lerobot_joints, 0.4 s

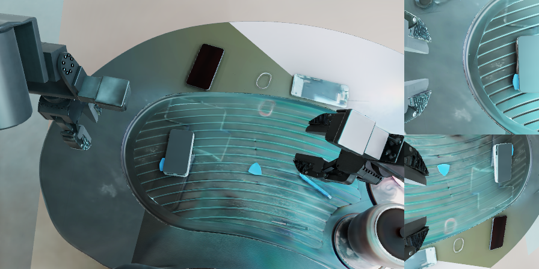R joints 18 -77 -29 -153 -59 66 16, 359 -224 133, 47 38 -80, 84 -46 28, 47. L joints -127 42 -133 -114 40 40 -55, 442 213 93, 0 -1 -100, -97 24 0, 39. Camera 156 -5 706, 38 -3 -92, -8 -100 0
{"right_j1.pos": 18.5, "right_j2.pos": -77.3, "right_j3.pos": -29.1, "right_j4.pos": -153.3, "right_j5.pos": -58.9, "right_j6.pos": 66.0, "right_j7.pos": 16.5, "right_grip.pos": 57, "left_j1.pos": -127.5, "left_j2.pos": 42.2, "left_j3.pos": -133.4, "left_j4.pos": -113.8, "left_j5.pos": 39.8, "left_j6.pos": 40.0, "left_j7.pos": -54.5, "left_grip.pos": 47}

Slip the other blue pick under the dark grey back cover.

{"right_j1.pos": 25.1, "right_j2.pos": -114.4, "right_j3.pos": -23.6, "right_j4.pos": -143.6, "right_j5.pos": -75.6, "right_j6.pos": 43.6, "right_j7.pos": 5.5, "right_grip.pos": 46, "left_j1.pos": -127.5, "left_j2.pos": 47.5, "left_j3.pos": -136.9, "left_j4.pos": -105.5, "left_j5.pos": 31.9, "left_j6.pos": 29.3, "left_j7.pos": -60.7, "left_grip.pos": 48}
